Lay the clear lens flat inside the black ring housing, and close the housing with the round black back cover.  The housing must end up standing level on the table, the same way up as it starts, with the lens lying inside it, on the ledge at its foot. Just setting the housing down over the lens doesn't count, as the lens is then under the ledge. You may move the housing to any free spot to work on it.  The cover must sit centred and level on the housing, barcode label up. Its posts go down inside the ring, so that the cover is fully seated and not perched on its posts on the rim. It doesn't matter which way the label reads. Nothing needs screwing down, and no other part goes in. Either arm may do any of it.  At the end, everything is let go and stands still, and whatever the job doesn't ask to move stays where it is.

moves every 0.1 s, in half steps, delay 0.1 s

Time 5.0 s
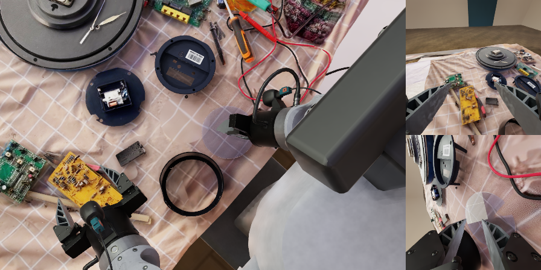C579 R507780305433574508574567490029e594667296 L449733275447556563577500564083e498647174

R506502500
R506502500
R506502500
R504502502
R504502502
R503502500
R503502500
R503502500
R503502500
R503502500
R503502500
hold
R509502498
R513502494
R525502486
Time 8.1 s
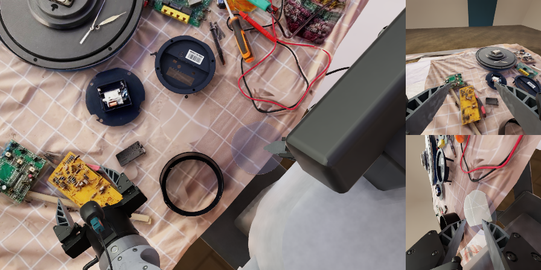C579 R534777294426565517563576487029e603662288 L449733275447556563577500564083e498647174

R537494490503516519500
R507490502502510514500
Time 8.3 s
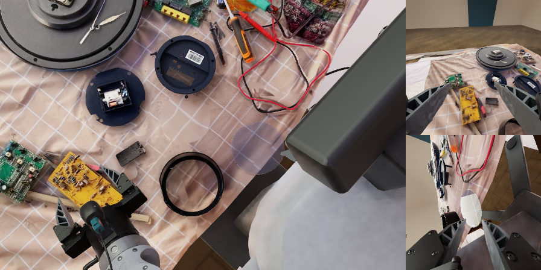C579 R539777292423559522557581484029e601662286 L449733275447556563577500564083e498647174

R493492507501506507500
R485490508500504506500
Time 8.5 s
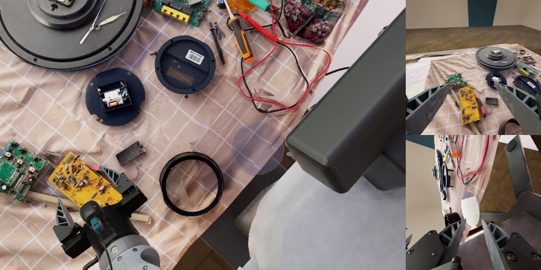C579 R539776293422558524555582483029e599663285 L449733275447556563577500564083e498647174

R491496502
R490496501
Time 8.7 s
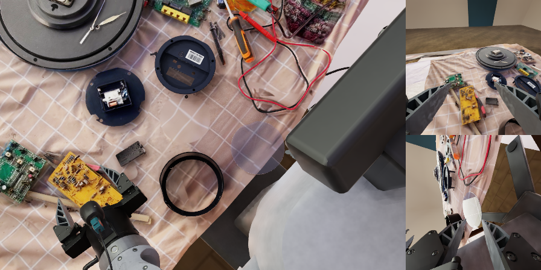C579 R539776293422558524555582483029e599663285 L449733275447556563577500564083e498647174

R493496501
R491494502
R491496502
R491496502
R493496501
R491496502
R491496502
R493496501
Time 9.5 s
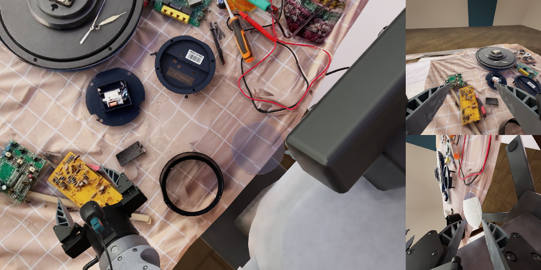C579 R539776293422557524555582483029e599663285 L449733275447556563577500564083e498647174

R493496501
R493496501
R496496501
